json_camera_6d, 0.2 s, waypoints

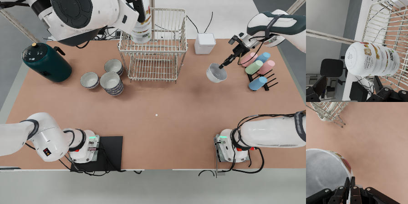R 485 -251 846, -41 49 76, 56 -52 64, 7. L -104 -401 488, 13 -63 77, 21 77 60, 89. Camera 936, -2 -36 -93
{"right": {"position": [0.485, -0.251, 0.846], "rotation": [-0.716, -0.695, 0.062, 0.562, -0.522, 0.641], "gripper": 0.007}, "left": {"position": [-0.104, -0.401, 0.488], "rotation": [0.970, -0.082, -0.229, 0.208, 0.772, 0.600], "gripper": 0.089}}

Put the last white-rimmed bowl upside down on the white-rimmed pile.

{"right": {"position": [0.457, -0.243, 0.816], "rotation": [-0.677, -0.733, 0.062, 0.575, -0.474, 0.667], "gripper": 0.000}, "left": {"position": [-0.100, -0.382, 0.474], "rotation": [0.947, -0.175, -0.269, 0.295, 0.806, 0.513], "gripper": 0.090}}
